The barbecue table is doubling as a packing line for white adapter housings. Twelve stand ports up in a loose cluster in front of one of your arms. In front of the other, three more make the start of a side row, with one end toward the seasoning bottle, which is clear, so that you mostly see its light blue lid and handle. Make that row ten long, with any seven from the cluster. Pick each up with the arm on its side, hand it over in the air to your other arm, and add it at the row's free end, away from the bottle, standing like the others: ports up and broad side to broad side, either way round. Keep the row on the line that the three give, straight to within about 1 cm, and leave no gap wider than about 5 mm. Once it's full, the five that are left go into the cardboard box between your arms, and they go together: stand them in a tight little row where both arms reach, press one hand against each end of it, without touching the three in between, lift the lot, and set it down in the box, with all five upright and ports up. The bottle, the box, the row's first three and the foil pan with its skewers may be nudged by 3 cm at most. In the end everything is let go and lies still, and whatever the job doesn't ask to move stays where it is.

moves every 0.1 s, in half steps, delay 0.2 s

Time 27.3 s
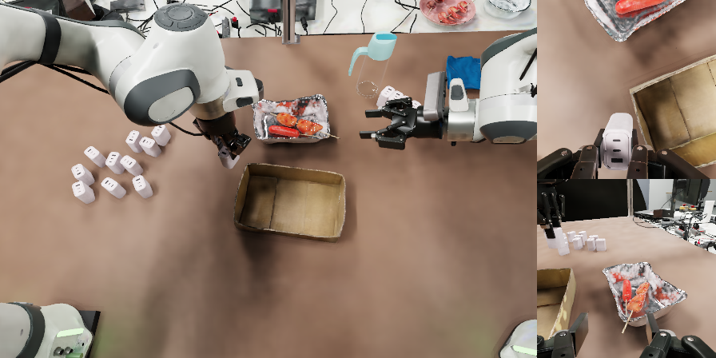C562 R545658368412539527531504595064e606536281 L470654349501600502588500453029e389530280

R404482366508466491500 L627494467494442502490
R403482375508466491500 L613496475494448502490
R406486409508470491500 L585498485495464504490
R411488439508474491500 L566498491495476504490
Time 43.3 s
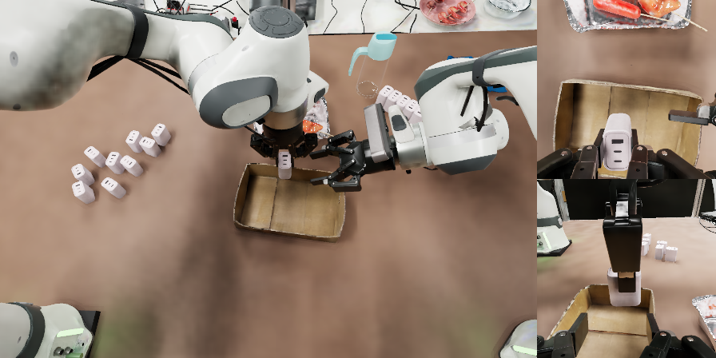C562 R514655337409541501503503600064e592535263 L500653341502600501600498497029e402539288

R493502516505500493500 L504500483497498505490
R492500515505500493500 L507500486
R492500515505500493500 L505500490
R492500512 L505502496
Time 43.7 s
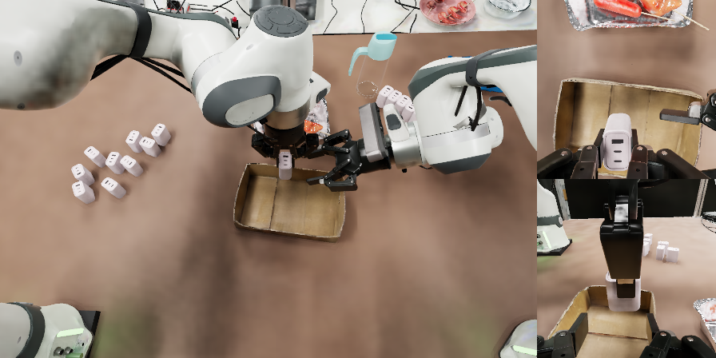C562 R512655338409542501502502600064e591536263 L501653341501600500600499498029e403539288

R495500507
hold
R504500502
R506500500
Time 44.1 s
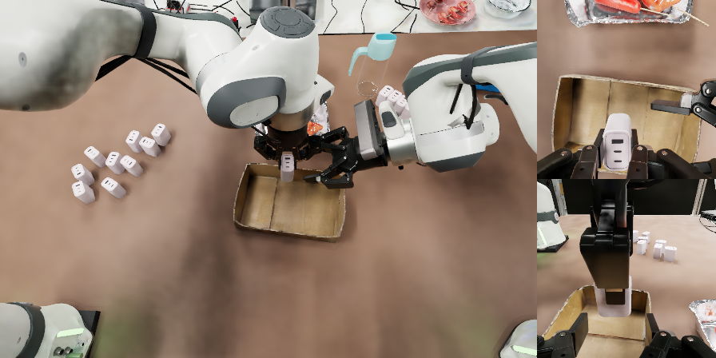C562 R510655339410544502503500600064e591536262 L502653340500600499600500498029e404540288

R504500499
hold
hold
R499498496
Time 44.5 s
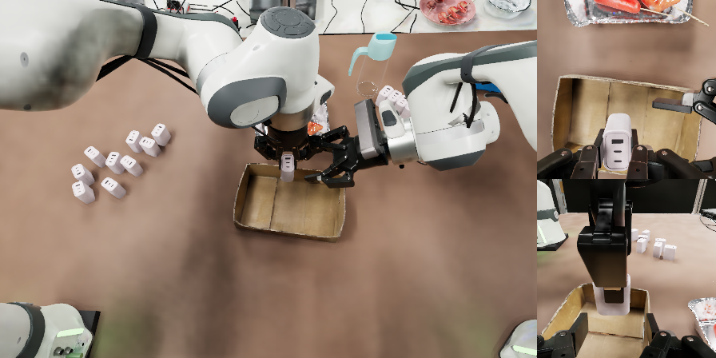C562 R511655340411545502502500600064e591536263 L502653340500600499600500498029e404540288

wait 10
R487498498
R476498497
R456496498
R442496500
R440498504
R447504509
